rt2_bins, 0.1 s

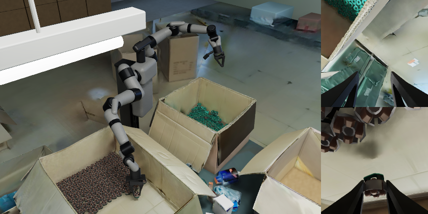R 393 -673 856, 25 -36 -90, 82 57 0, 29. L 498 308 1202, 45 -18 -88, -35 87 -36, 42. Base. Camera 958 -1472 2072, -39 73 -56, 88 47 0

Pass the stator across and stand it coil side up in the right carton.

0 124 127 124 128 130 127 189 128 128 128 128 128 128 133 128 128 128
